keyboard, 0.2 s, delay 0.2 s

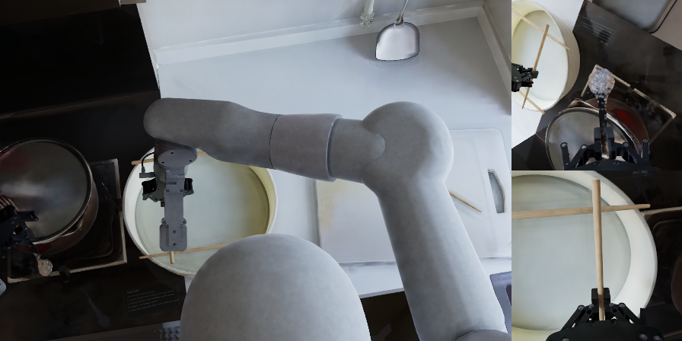R -165 1088 439, -17 98 -2, -97 -17 -15, 5. L -378 987 334, 45 88 15, -67 45 -59, 7. Camera 1196, 0 91 42, 100 0 0

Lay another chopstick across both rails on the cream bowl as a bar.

R> f3 s1 x5 L> x7
